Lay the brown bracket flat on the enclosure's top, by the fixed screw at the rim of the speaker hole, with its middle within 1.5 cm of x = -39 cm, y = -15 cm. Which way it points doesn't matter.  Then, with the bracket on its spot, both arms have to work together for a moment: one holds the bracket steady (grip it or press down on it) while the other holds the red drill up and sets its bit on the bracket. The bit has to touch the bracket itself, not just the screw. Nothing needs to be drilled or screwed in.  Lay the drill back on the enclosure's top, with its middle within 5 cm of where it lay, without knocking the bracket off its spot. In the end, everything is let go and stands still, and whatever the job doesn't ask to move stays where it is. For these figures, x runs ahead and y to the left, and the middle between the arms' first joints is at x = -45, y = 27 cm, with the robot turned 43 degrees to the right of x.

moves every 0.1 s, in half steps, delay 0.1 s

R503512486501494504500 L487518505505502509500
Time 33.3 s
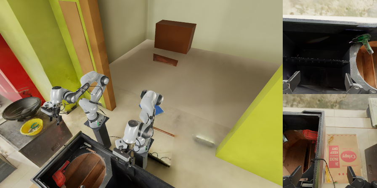C541 R297754438476588458410497544089e383711562 L466755347476588458412499547090e525712486

R507526472503490508500 L474534510510506516500
R511540455504482511500 L455556517515510524500
R516550445506478515500 L439568520519514529500
R515550443506478515500 L433570520518516532500
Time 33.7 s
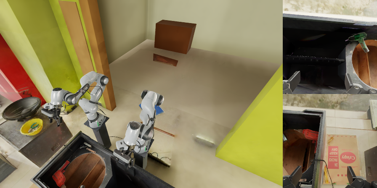C541 R298758434475587458409494541089e382710561 L464761348470588463413491548090e527712484

R516548445506478515500 L433572520519516529500
R513546448506478517500 L433572520518516525500
R514544450506478517500 L435574520518518525500
R510534462505482513500 L447554513513514519500
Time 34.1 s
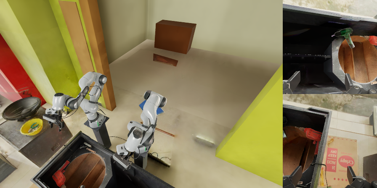C541 R301765427474587458406487531089e378705558 L455772352456586476419474552090e533710478

R511534462505482513500 L449556512513514517500
R513534459504480516500 L446558516514514514500
R515538454504478518500 L440566518516514515500
R514532463503482514500 L452556513513512512500
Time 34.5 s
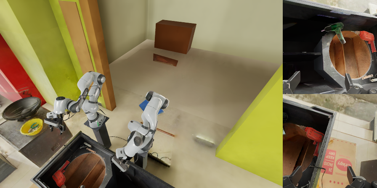C541 R303771421473586457405481523089e376701555 L448782355448584486425463555090e536706470

R514536463505482513500 L452560513512512510500
R515538460505482513500 L450562514512514510500
R518542455506480515500 L445570518514514510500
R514534463505482513500 L454558513511512507500
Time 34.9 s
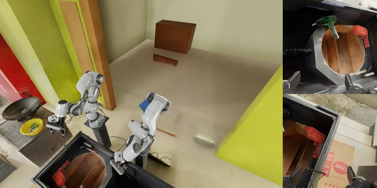C541 R306777416471585457404475515089e373698550 L442791358443582496431455557090e537701459

R516538462505482513500 L452560513510512505465
R515538460505480513500 L451564516510514503465
R518544457506478515500 L447570517512514504465e456456391
R515536465504482511500 L457556511509512501481e454462408
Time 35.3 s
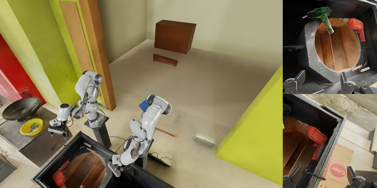C541 R308782411469585456405469507089e371693543 L435801362441580506436449558066e536696446

R512540464506482511500 L457560510508512499500
R509540460507482512500 L454560508508514497500
R508544457507480514500 L447566511508516497500
R503534463504484511500 L455556506505512496500
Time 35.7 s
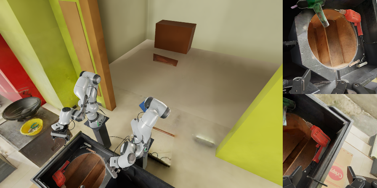C541 R311789406469584456406465497089e368690536 L429810367441579515441445559055e530692433

R500536460506484511500 L453560506506512493500
R499538456506482511500 L451562507505514492500
R500542449508480510500 L445568514505516492500
R499534456507484508500 L455556506501512491500
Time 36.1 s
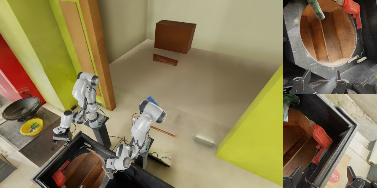C541 R313795402469584456409460488089e367687526 L422819372443579523444442559055e519688420

R498538454508484505500 L456560508500514489500e350482470
R497538450508484505500 L451562512500514487500e328488491
R497544446509482507500 L446568520501518487500
R495536453506484504500 L456558514501516487500
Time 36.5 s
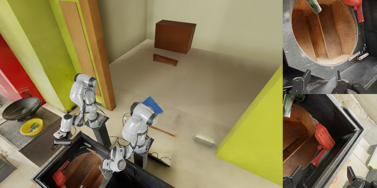C541 R314802397470585457412458478089e364685516 L416828376447580528446442561055e502686414

R495538453507486502500 L454560513501516485500
R495540451507484502500 L449560517501516485500
R493544447509482501500 L441564526501516485500
R494536453506486500500 L450554521500514487500
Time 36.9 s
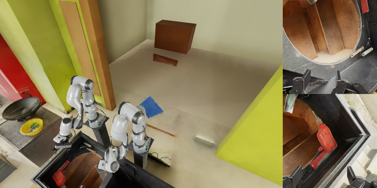C541 R314808392471587460415457468089e359685506 L409836380455583534446445564055e479687417

R493538451508486497500 L448556526497516486500
R490538450507486495500 L443556531497516486500
R490542448509484497500 L435558539499516485500
R490536457509486497500 L446546533500512487500
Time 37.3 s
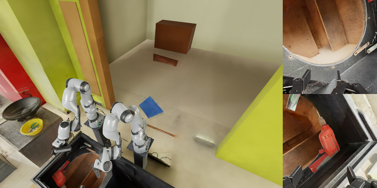C541 R313814387475589461418460460089e351685497 L403844385465586537448449569055e462692423

R486538456511484496500 L443548536499510485500
R482538458512482498500 L440548539498510484500
R479542454514480497500 L432548548498510482500
R482534462511484496500 L442540538496508484500e445538529
